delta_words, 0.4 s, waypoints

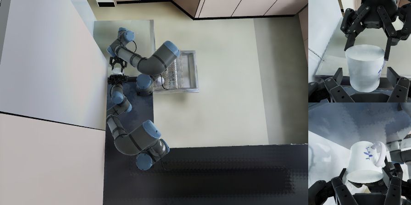R -291 1349 523, -20 40 -90, 96 -12 -26, 72. L -292 1374 497, -15 62 77, 99 9 12, 87. Camera 2418, 0 98 20, 100 0 0

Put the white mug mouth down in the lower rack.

R up 1 away 1 tipright 1 close 40 L right 3 up 15 near 18 tipaway 0 open 1
